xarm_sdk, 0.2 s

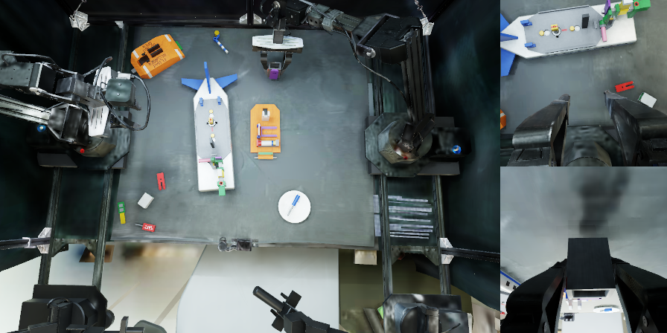R 235 -82 46, -41 3 -91, -2 -100 -3, 40. L -3 267 258, 0 -48 -88, -100 0 0, 36. Camera -248 -16 963, 18 0 -98, 3 -100 0
right.set_servo_cartesian([234.7, -81.5, 45.9, -178.3, 24.0, -0.4])
right.set_gripper_position(526)
left.set_servo_cartesian([-3.4, 267.1, 258.0, 179.9, -28.7, -90.2])
left.set_gripper_position(473)

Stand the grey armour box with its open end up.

right.set_servo_cartesian([233.9, -79.3, 42.0, -178.7, 24.3, -0.2])
right.set_gripper_position(0)
left.set_servo_cartesian([-3.4, 267.1, 257.9, 179.9, -28.6, -90.2])
left.set_gripper_position(479)
